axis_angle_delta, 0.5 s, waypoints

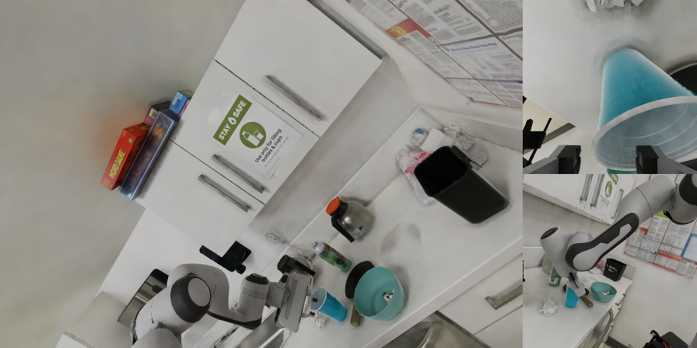R 487 209 125, 1 -62 -78, 99 -12 11, 39. Camera 116 -656 659, 66 75 -10, 38 -44 -82

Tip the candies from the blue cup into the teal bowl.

position: 0.7 -2.6 9.5; rotation: 0.08 0.97 0.22 0.4; gripper: 7.8
